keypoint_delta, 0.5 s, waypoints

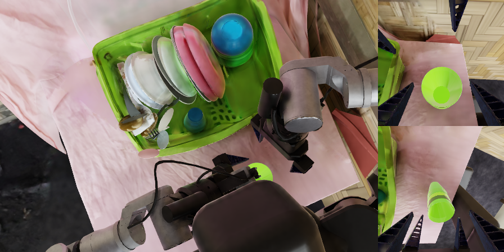R 209 1027 168, 8 98 -17, 66 -18 -73, 100. L 163 1078 115, 77 54 34, 42 -3 -91, 101. Camera 1278, 0 97 22, 100 0 0

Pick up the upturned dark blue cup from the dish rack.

R500500500497501504503499497 L452444552476519570436545485
